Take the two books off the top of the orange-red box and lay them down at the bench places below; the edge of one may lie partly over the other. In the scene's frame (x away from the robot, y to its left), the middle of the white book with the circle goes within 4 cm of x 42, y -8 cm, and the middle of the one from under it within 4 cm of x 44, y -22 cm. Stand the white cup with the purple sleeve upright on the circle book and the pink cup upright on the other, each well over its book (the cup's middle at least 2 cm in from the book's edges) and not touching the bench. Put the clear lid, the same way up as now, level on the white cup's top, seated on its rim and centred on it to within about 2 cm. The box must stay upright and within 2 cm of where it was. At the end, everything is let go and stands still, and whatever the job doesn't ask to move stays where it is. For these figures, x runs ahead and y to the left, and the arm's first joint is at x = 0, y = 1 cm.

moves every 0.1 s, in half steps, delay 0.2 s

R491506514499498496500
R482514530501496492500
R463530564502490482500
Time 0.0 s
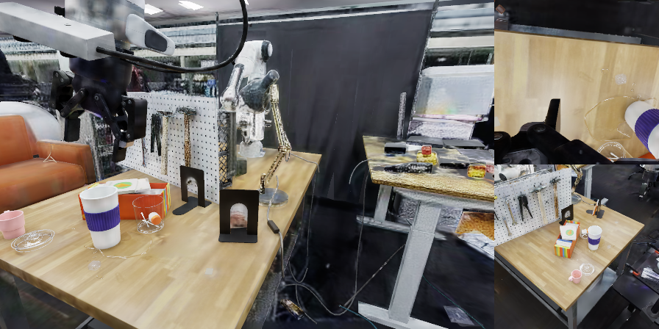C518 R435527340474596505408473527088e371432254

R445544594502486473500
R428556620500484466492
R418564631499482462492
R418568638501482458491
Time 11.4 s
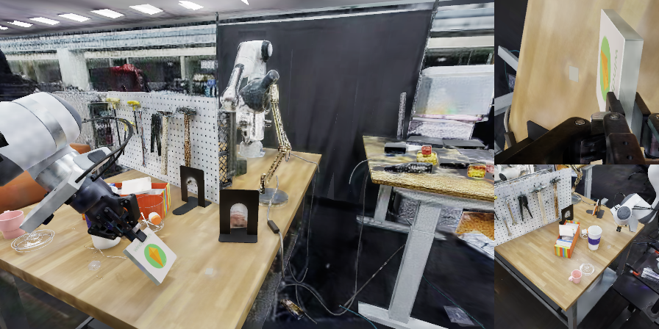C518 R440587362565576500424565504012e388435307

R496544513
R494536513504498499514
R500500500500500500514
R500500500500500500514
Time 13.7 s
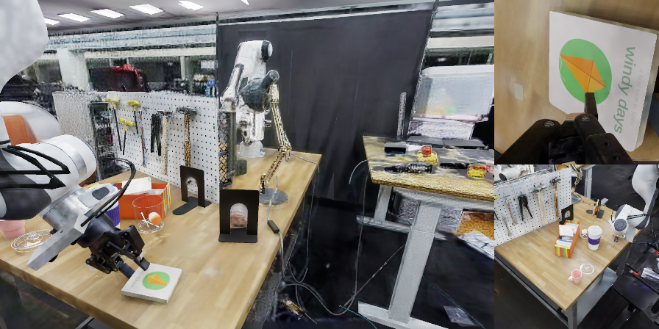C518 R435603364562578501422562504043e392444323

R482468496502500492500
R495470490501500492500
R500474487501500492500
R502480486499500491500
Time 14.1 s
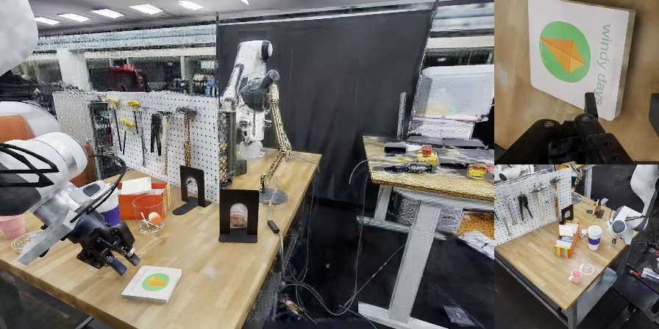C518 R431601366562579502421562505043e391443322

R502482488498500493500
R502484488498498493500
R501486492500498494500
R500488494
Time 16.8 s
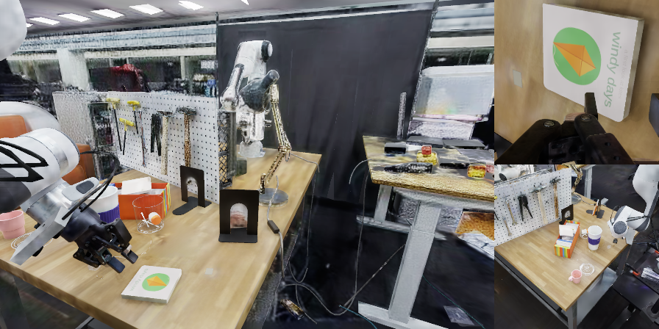C518 R431599364565576502424564505043e389441320

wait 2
R501480498
R500462500
R500416500
R498374499
R490334505497496501500
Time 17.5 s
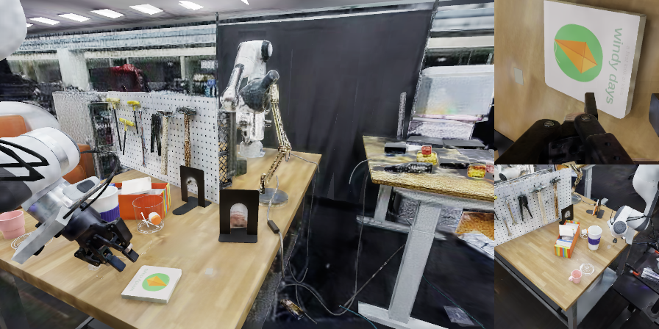C518 R431597365565576502424565506043e388440317

R481310508497494501500
R463310530497488501500
R449320547498482499500
R435354574496478499500
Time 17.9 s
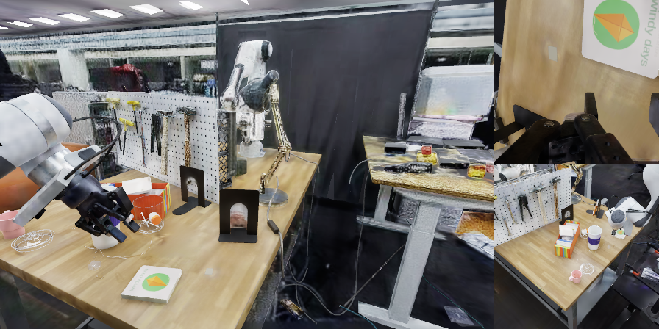C518 R429572373564577504423564505043e381432300

R424388593494476498500
R421428618492474499500
R419460636490472499500
R420484647490472499500
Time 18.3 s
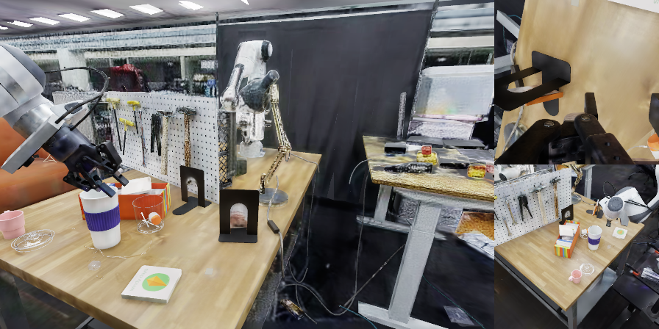C518 R417555389564576513424565495043e376430292

R419502655487474500500
R420510659487474500500
R421514664487474500500
R420514666487474500500
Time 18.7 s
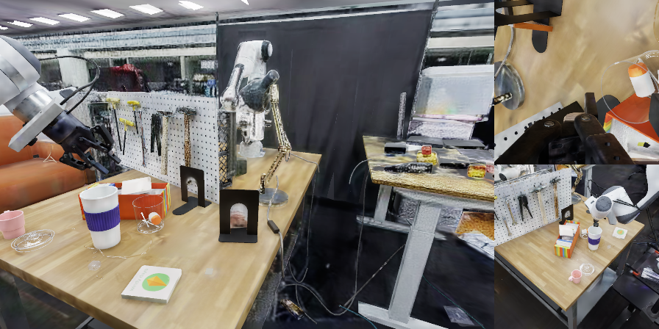C518 R404552411562576522426565483043e375433302

R420514666488474498500
R426530655488476498500
R433546645490478499500
R452576613490482499500
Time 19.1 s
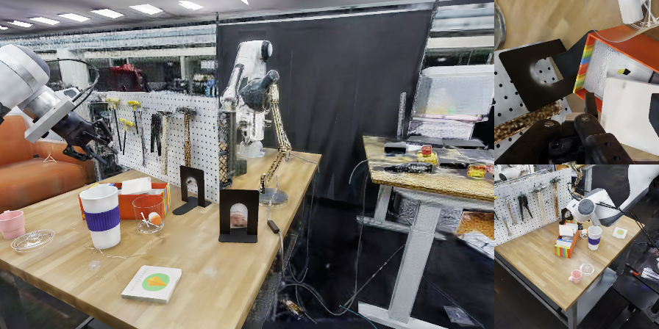C518 R392553431559576528429565473043e375438316

R470600587490486497500
R491596556492492498500
R501584536494496498500
R507548523
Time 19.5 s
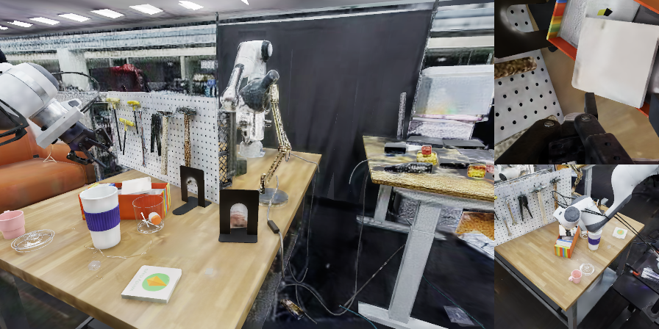C518 R384567444557577529431564465043e375448330

R509520518
R508500515
R507492511
R508492509
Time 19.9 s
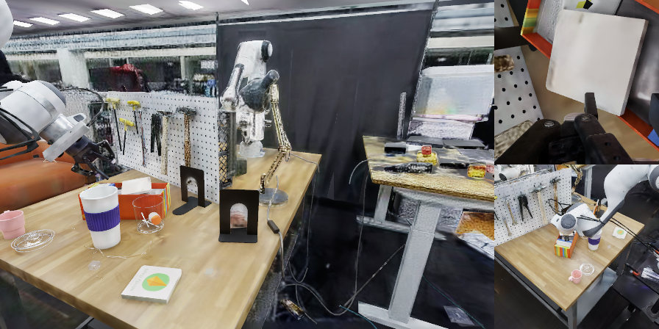C518 R384572446557577528431563464043e375452335

R507496504
R504498501
hold
hold
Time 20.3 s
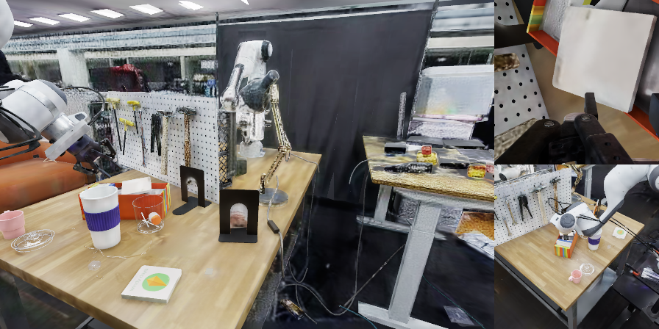C518 R385572446557577529432564465043e374452335

hold
hold
hold
hold
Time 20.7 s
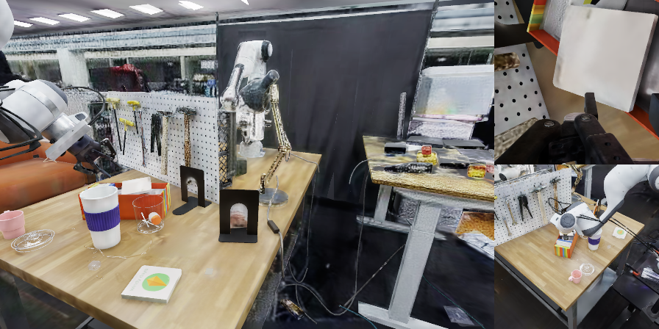C518 R385572447557577529431564465043e374452336

R503514509500502500500
R505530518500506500500
R507548532500510500500
R508562542500514500500
R509562538500514500500
R510558528501512498500
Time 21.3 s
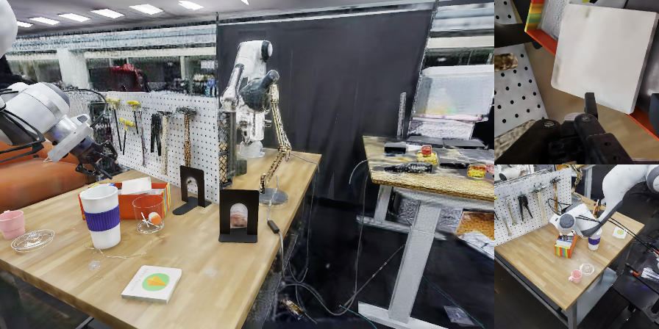C518 R386575449557577528431564466043e374455338

R511546518501510498500
R510534514501508498500
R511526512501508498500
R511522512501506498500
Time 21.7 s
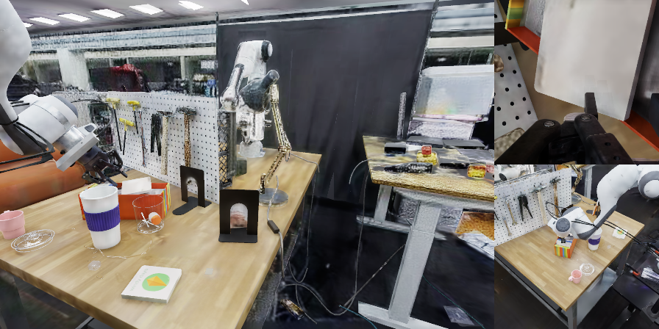C518 R388583452558577526430563467043e374461343

R512522510501506498500
R510522509
R508518509
R504514508
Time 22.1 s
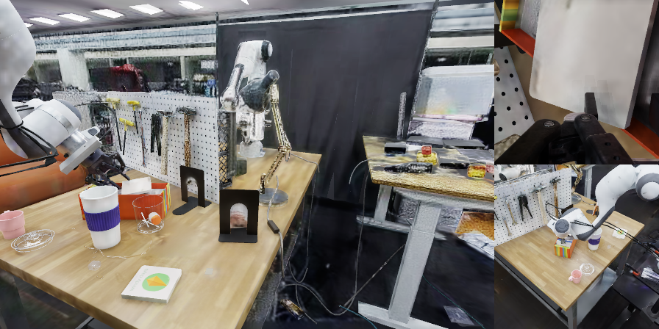C518 R389585452558577525430563467043e375463344

R502510507
R501510504
R501510504
R501510504
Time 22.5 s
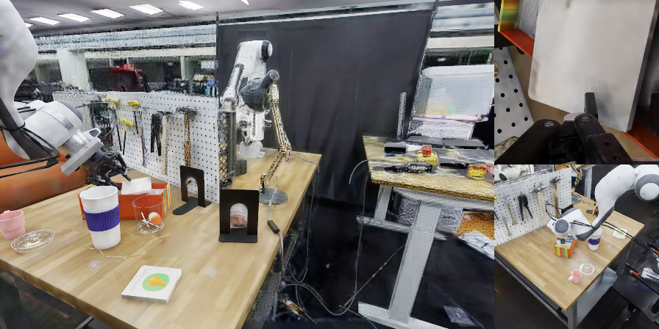C518 R389586453558577526430564468043e375463345

R501510503
R502510501
R503510499
R503510497
R501510496
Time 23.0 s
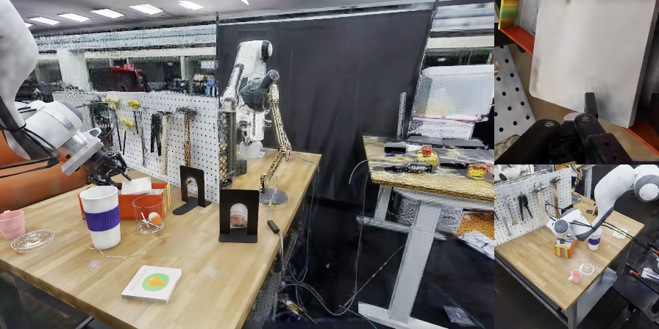C518 R389586454558577526430564469043e374464345

R501510496
R501510496
R508510496
R514510496501504498500
R519510500
R523510501
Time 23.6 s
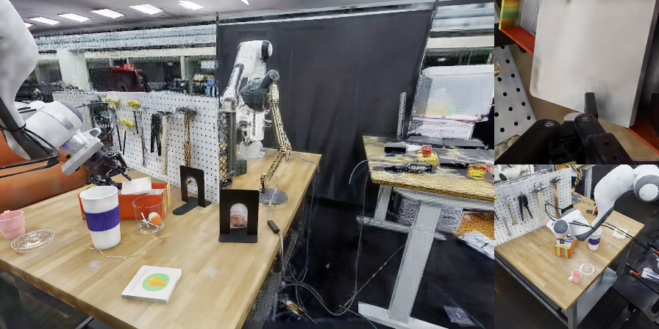C518 R389586454559577526430564469043e374464345

R525510502
R525510502
R521510500497500501460
R517508499497500501460
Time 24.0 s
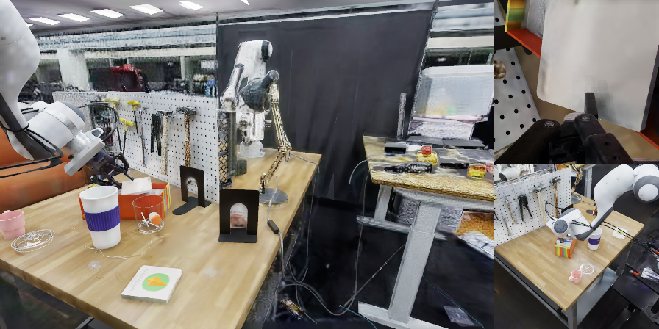C518 R392586455560576526430565471041e375465346

R511506497497500501461
R510506495497500503469
R509492492497500503471
R509478492497500503471
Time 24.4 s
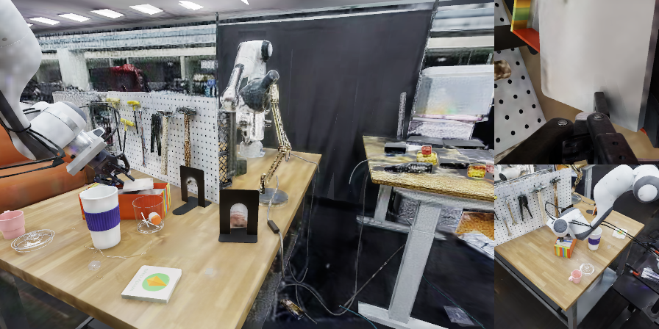C518 R393585456560575526430566471030e375465346

R514458494497500503471
R520436496
R529422501
R535412503495500503473
R540420498493500502478
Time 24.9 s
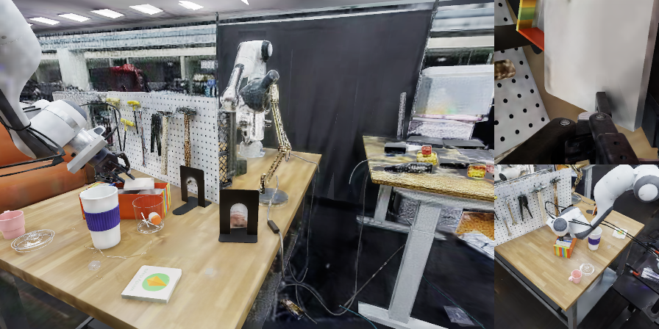C518 R394580457560575527430566472021e375463345

R541432496493500502481
R531448489493500502484
R519456485493500502486
R508470482491500503488
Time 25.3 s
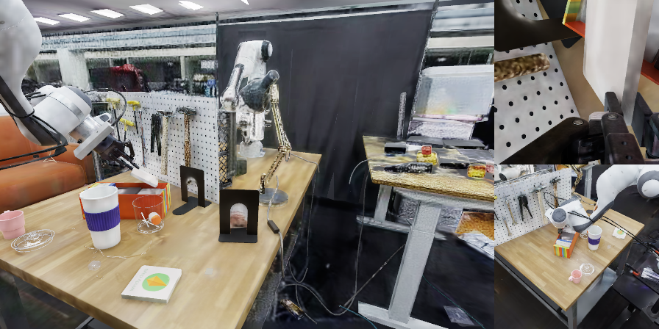C518 R399571460560575527430566473012e377460343

R502486475491500503490
R502492475491500503490
R502494475491500503490
R502494475491500503490
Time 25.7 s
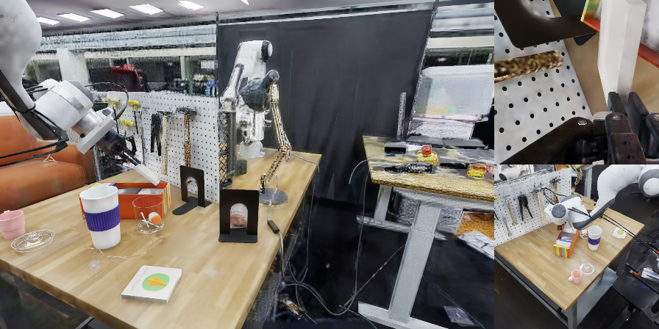C518 R400568461560575528430566473010e377459342

R502494475491500503490
R502494475493502502490
R502494480
R501496484
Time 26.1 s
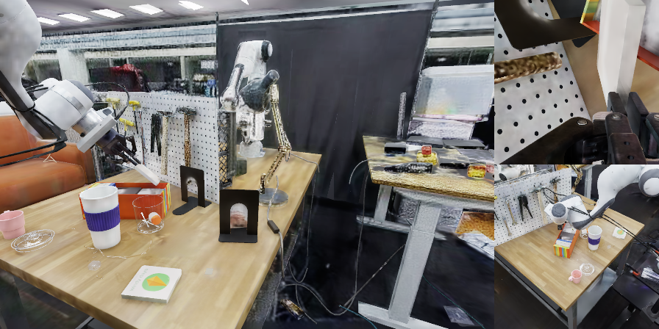C518 R400568459560576525430565471010e378458341

R499496489
R500496494
hold
hold
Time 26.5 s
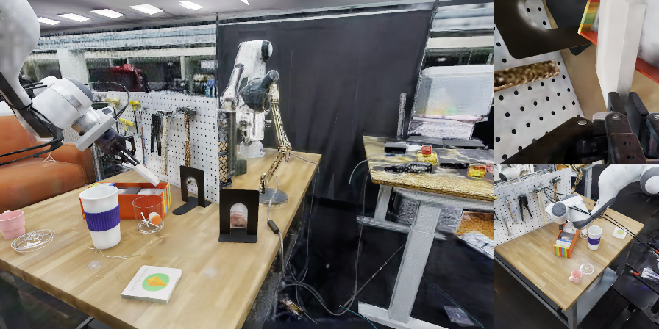C518 R400568457560577524429564470010e378457340

R499498504
R500498506
R500498506
R500498506
R500498506
R500498506
R500498506
R500498506
R500498506
R500498506
R500498506
R498500506
R499500504
hold
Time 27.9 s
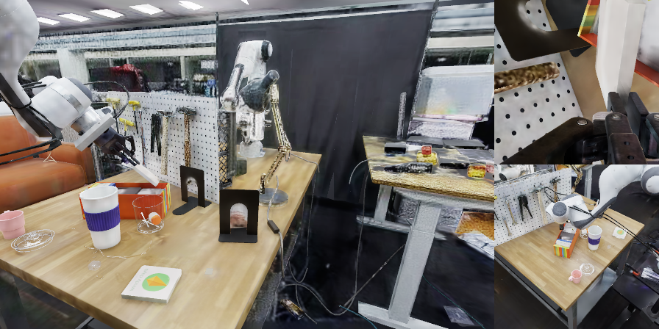C518 R400567457560577524429564470010e378457340

hold
R499482502
R499464502
R507442490
R517426474498504499490
R543440436498510499490
R564460403497516501490
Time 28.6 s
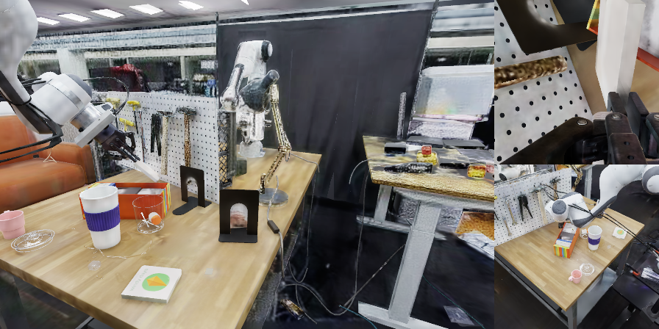C518 R401562459560576526430565472010e378455338

R589484365497520501490
R603496342499526502490
R608500331501528504490
R605500328505528506490
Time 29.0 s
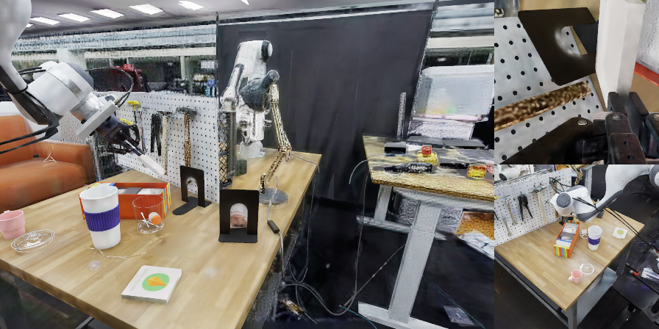C518 R415557444564575518428566479010e380447330

R604500330507526504490
R602498331507526504490
R599498334510526503490
R598498336510526503490
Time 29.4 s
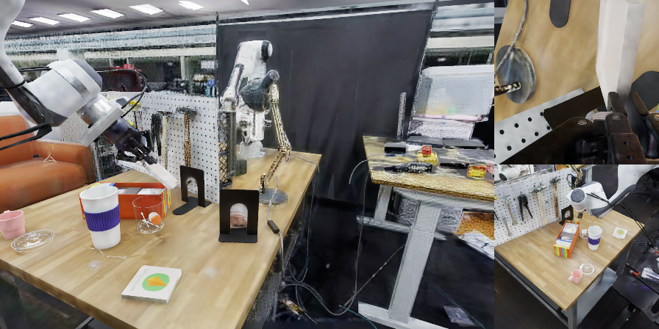C518 R430558424565575510426566489010e383441321

R598498338510526503490
R597498340510524503490
R596498342510524503490
R596498344510524503490
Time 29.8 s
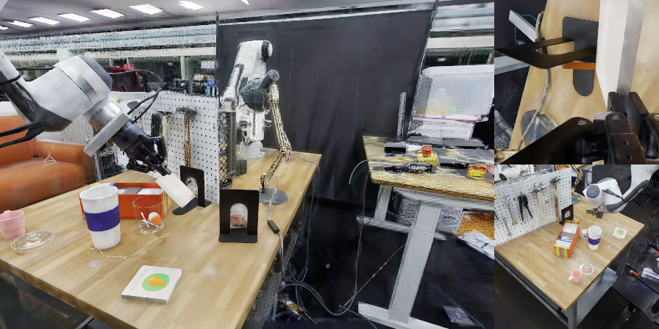C518 R448559402566575501425566501010e385436311

R593502347510526503490
R592506351511526504490
R587520360511524504490
R582532367510522503490
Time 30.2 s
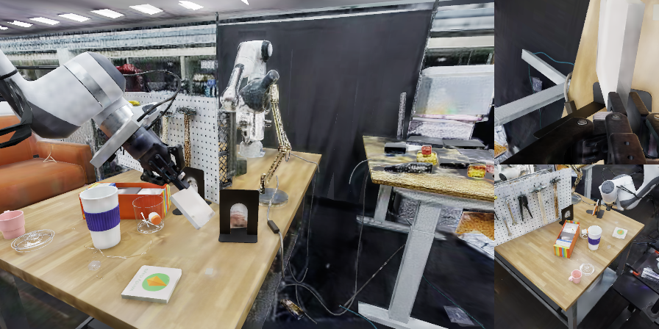C518 R465559379566575493426566513010e388433303

R564556390510518503490
R548574415508514502490
R524604451507510504490
R509628478505506504490
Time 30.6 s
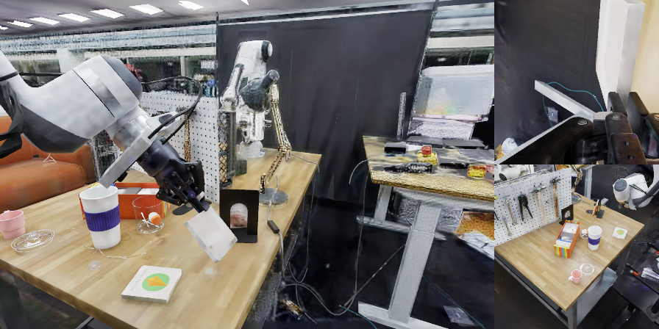C518 R477564361565575488429566522010e392434301

R501634496505502504490
R504630508
R507606511
R509584511
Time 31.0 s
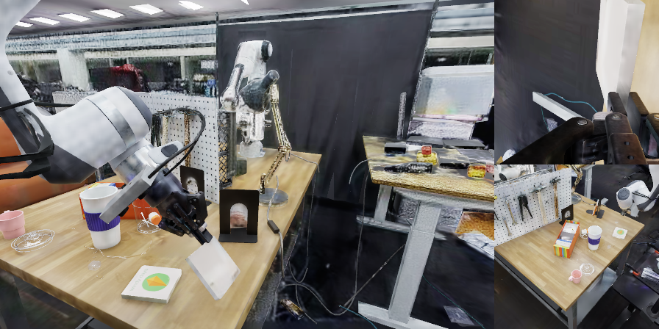C518 R478581357565575487429566525010e398438310

R505560512
R500546515
R496542513503500503516
R492544512503500503516
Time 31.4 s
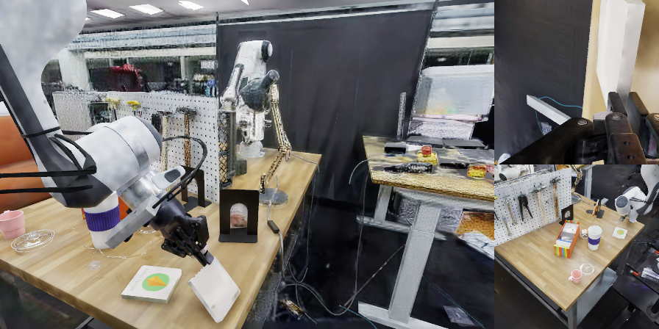C518 R478591357565575487429566525010e402444319

R492560506503500503529
R494572505503500503520
R496570505503500503511
R496564507
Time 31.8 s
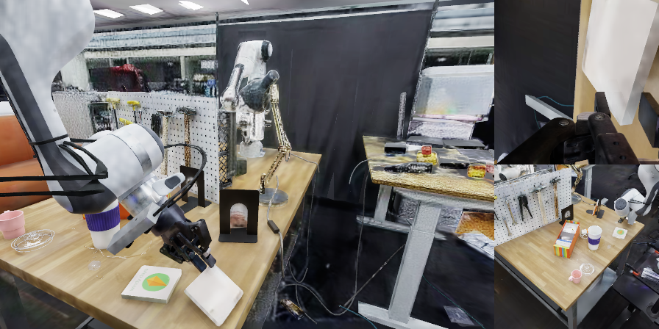C518 R478596358565575487429566525038e403447322

R488546511
R481530515
R467516519
R455506522
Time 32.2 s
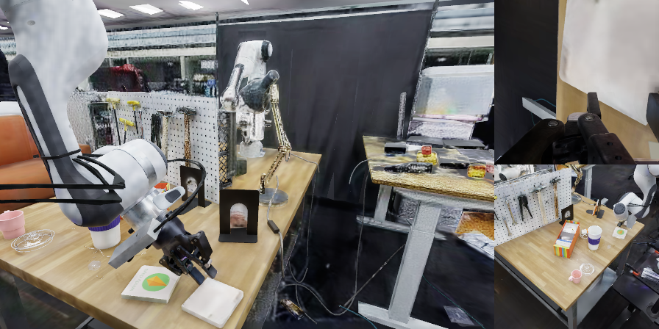C518 R477602358565575487429566525039e405451326

R457490516
R462478507
R474476496
R481478488
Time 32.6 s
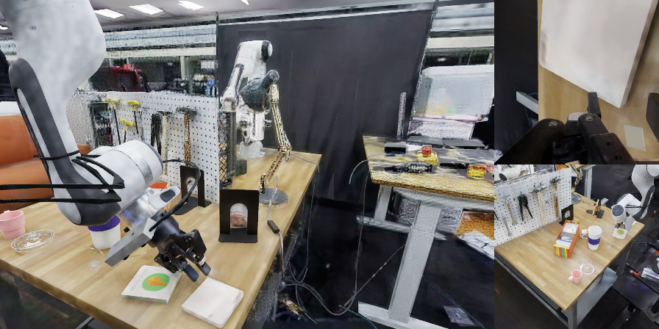C518 R473603363564576489428565525039e404451327

R486482483
R489486482
R489490482
R490490484
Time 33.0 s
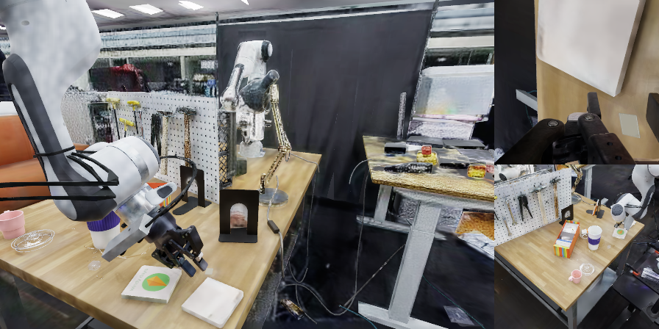C518 R472601363564576490428564526039e403450326

R492490485
R494492492
R497494495
hold
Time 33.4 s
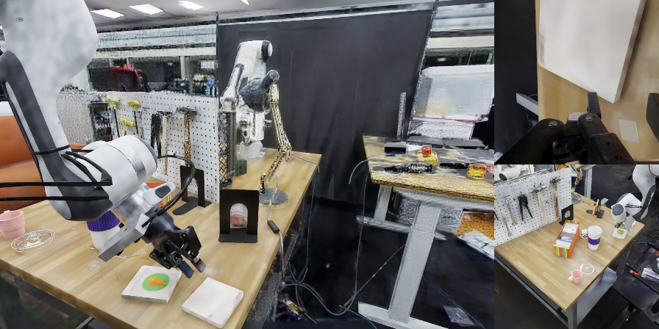C518 R470600361564576488428564526039e402449325

hold
hold
R501502503
R501502503
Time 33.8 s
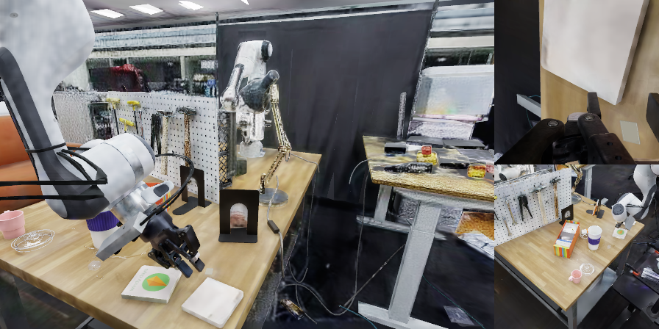C518 R470600361564576488428564526039e402448324

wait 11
R501484503
R499466502
R497420501
R496378501
R475340505501498504500
R455318504502498507500
